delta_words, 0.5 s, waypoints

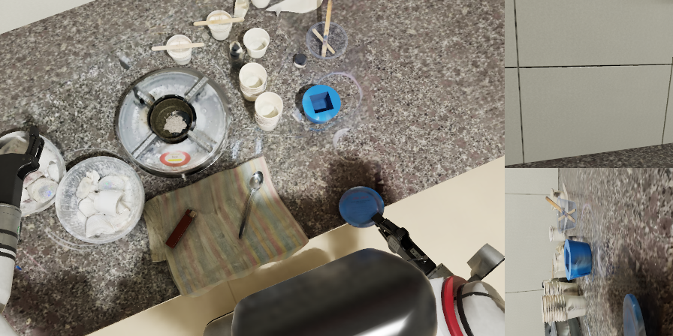R 250 930 135, -60 25 76, 15 97 -19, 5. L -405 756 249, -13 27 95, 99 -3 14, 63. Camera 954, 0 97 25, 100 0 0

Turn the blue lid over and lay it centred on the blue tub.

R left 8 up 46 away 21 tipaway 16 ccw 8 tipright 17 close 5
